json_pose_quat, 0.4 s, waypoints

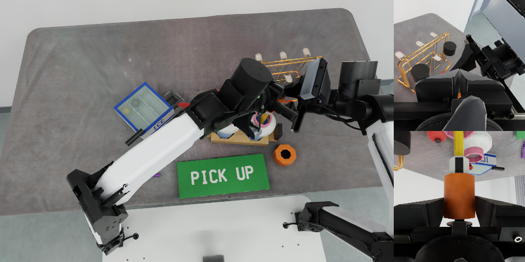R 306 -180 255, 41 76 -51, -87 49 3, 42. L 306 -183 302, 40 -78 -49, -78 -56 26, 0. Camera 35 33 796, 35 -2 -94, -8 -100 -1
{"right": {"position": [0.306, -0.180, 0.255], "rotation": [0.423, -0.433, 0.752, 0.262], "gripper": 0.042}, "left": {"position": [0.306, -0.183, 0.302], "rotation": [0.325, 0.796, -0.334, 0.385], "gripper": 0.000}}

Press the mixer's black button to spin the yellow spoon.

{"right": {"rotation": [0.423, -0.433, 0.752, 0.261], "gripper": 0.027}, "left": {"position": [0.306, -0.181, 0.289], "rotation": [0.323, 0.798, -0.336, 0.383]}}
